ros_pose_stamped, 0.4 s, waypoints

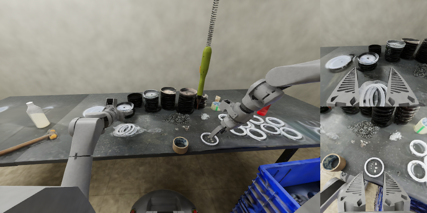R 279 -303 86, 34 15 -93, 40 -92 -1, 76. L 436 278 144, 91 0 -42, 0 -100 -1, 118. Base. Camera -233 24 567, 87 0 -50, 0 -100 -1
right_pose: {position: {x: 0.2785, y: -0.3033, z: 0.0859}, orientation: {x: -0.962, y: -0.200, z: -0.183, w: 0.041}}
right_gripper: {position: 0.0759}
left_pose: {position: {x: 0.4356, y: 0.2782, z: 0.1445}, orientation: {x: -0.843, y: 0.002, z: -0.538, w: 0.004}}
left_gripper: {position: 0.1185}
base: {forward: 0.0000, left: 0.0000, turn_left: 0.000}

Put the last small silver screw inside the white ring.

right_pose: {position: {x: 0.2785, y: -0.3053, z: 0.0939}, orientation: {x: -0.962, y: -0.200, z: -0.183, w: 0.041}}
right_gripper: {position: 0.0919}
left_pose: {position: {x: 0.4366, y: 0.2785, z: 0.1450}, orientation: {x: -0.843, y: 0.002, z: -0.538, w: 0.004}}
left_gripper: {position: 0.1186}
base: {forward: -0.0006, left: -0.0003, turn_left: 0.000}
